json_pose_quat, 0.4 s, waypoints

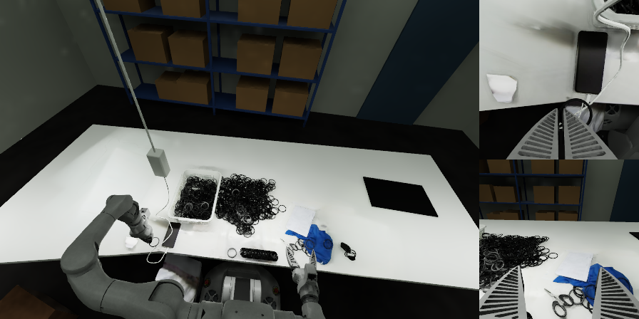R 355 -262 228, 93 -1 -37, -1 -100 1, 119. L 350 543 123, -1 1 -100, 8 -100 -1, 6. Camera -51 35 1280, 68 5 -73, 10 -99 3
{"right": {"position": [0.355, -0.262, 0.228], "rotation": [0.005, 0.828, -0.003, 0.561], "gripper": 0.119}, "left": {"position": [0.350, 0.543, 0.123], "rotation": [0.004, -0.999, -0.038, 0.004], "gripper": 0.006}}

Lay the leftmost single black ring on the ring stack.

{"left": {"position": [0.352, 0.388, 0.116], "rotation": [-0.001, -0.995, 0.102, 0.001], "gripper": 0.000}}
